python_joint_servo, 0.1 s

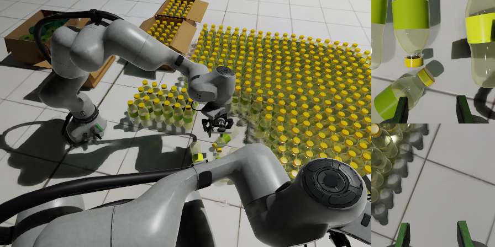R joints -27 -66 -15 -161 -17 124 5, 250 -628 384, 38 -28 -88, -56 -83 2, 52. L joints -59 31 7 -96 -17 127 91, 384 -181 136, -11 -12 -99, -74 67 0, 52. Camera -87 -467 953, 41 43 -81, 72 -69 0
right.servo_j([-0.471, -1.145, -0.269, -2.810, -0.291, 2.165, 0.082])
right.gripper.move(0.052)
left.servo_j([-1.037, 0.543, 0.127, -1.675, -0.288, 2.224, 1.589])
left.gripper.move(0.052)

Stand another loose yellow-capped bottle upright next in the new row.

left.servo_j([-1.006, 0.645, 0.092, -1.570, -0.331, 2.222, 1.626])
